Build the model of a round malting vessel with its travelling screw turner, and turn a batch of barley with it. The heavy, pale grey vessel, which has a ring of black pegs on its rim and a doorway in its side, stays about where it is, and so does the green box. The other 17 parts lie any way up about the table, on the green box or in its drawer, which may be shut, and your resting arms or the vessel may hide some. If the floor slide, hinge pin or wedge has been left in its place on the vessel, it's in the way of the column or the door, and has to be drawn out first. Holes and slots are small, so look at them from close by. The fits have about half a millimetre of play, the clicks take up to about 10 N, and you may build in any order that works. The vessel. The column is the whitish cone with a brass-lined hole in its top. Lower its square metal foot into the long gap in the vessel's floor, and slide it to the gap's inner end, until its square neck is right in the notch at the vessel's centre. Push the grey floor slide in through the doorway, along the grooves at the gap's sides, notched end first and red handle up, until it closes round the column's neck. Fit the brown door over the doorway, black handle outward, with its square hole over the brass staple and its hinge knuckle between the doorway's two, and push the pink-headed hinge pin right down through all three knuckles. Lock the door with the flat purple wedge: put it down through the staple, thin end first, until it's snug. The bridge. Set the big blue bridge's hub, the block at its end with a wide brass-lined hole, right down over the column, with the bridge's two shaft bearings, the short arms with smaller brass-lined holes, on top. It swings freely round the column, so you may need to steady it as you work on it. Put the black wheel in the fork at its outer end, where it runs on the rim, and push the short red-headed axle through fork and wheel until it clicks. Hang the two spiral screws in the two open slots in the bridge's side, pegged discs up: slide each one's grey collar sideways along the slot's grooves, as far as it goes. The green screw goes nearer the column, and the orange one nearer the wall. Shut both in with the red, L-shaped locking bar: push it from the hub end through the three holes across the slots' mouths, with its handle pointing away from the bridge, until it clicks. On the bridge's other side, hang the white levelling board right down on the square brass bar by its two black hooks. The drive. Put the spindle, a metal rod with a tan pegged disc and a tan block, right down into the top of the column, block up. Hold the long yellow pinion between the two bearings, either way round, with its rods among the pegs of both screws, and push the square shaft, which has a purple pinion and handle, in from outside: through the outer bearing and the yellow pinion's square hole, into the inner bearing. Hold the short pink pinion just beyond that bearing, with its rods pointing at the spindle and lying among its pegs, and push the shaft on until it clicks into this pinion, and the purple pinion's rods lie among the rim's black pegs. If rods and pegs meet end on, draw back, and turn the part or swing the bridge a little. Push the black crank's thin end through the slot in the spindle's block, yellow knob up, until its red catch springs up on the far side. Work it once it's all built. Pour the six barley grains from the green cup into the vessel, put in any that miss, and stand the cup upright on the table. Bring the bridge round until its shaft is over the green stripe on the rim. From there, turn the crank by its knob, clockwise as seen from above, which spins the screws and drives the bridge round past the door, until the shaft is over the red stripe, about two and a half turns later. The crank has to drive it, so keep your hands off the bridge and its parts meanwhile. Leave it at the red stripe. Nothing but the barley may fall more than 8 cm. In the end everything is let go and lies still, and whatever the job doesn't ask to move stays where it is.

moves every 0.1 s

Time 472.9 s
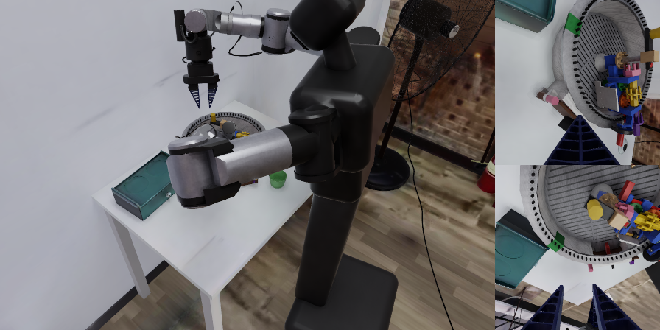C544 R460694524502597474600500508034e521631540 L473717482491576564534441574000e469629380

hold
hold
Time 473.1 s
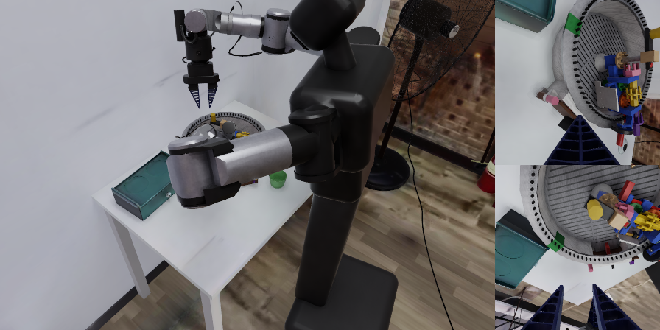C544 R460694524502597474600500508034e521631540 L473717482491576564534441574000e469629380

done
